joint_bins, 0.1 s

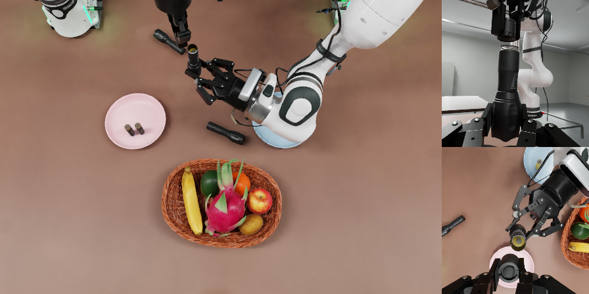R joints 49 4 3 -97 -2 100 -57, 359 -71 393, 1 -1 -100, 94 34 1, 27. L joints -14 42 -23 -108 -95 92 146, 362 -52 273, -43 -85 28, -89 46 1, 38. Camera 856 33 1050, -33 -2 -94, 0 100 -2

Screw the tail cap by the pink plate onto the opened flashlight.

128 130 128 130 127 128 127 0 128 128 128 128 128 128 128 0
